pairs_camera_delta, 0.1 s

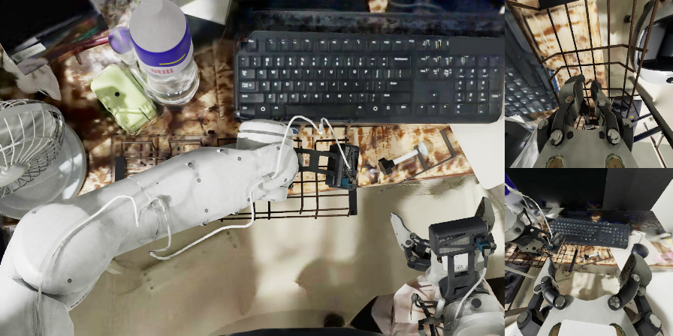R 258 51 1097, -17 -87 47, 98 -17 3, 120. L 52 8 1282, 17 7 98, -11 99 -5, 10. Camera 1287, 0 -20 -98

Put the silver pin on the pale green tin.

L: position x=-1 y=+2 z=+4 rotation rx=-0.9 ry=+0.6 rz=+0.5 grip=-1
